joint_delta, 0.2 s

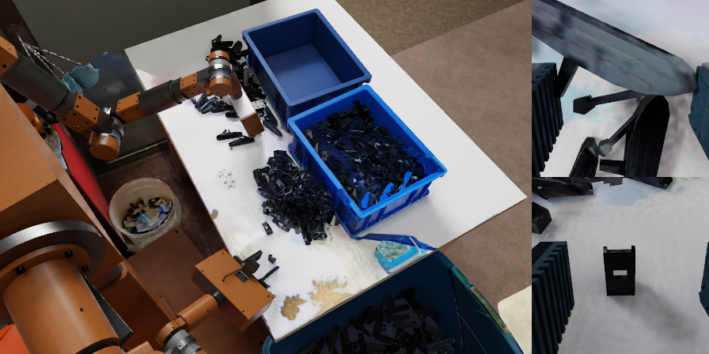R joints 64 -90 -99 -118 -5 32 2, 318 -204 48, 86 11 -50, 13 -99 0, 44. L joints -114 -108 122 -87 7 102 -20, 543 131 45, 25 -6 -97, -24 -97 -1, 46. Camera 113 -465 988, 32 40 -86, 78 -63 0

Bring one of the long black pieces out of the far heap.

R500500500500500500500499 L499501500491498505503484
